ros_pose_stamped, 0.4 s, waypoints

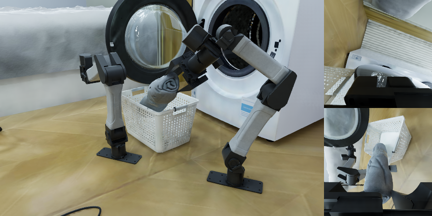R -16 -4 367, 38 68 -63, -11 -64 -76, 66. L 314 403 323, 90 -43 0, 13 29 95, 0. Camera -857 -304 629, 86 35 -37, 37 -93 -1
right_pose: {position: {x: -0.0156, y: -0.0035, z: 0.3666}, orientation: {x: -0.893, y: 0.132, z: -0.151, w: 0.404}}
right_gripper: {position: 0.0663}
left_pose: {position: {x: 0.3142, y: 0.4027, z: 0.3226}, orientation: {x: 0.528, y: 0.468, z: 0.279, w: 0.652}}
left_gripper: {position: 0.0000}

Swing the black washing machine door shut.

right_pose: {position: {x: -0.0156, y: -0.0035, z: 0.3666}, orientation: {x: -0.893, y: 0.132, z: -0.150, w: 0.404}}
right_gripper: {position: 0.0293}
left_pose: {position: {x: 0.2667, y: 0.3594, z: 0.3233}, orientation: {x: 0.524, y: 0.463, z: 0.330, w: 0.634}}
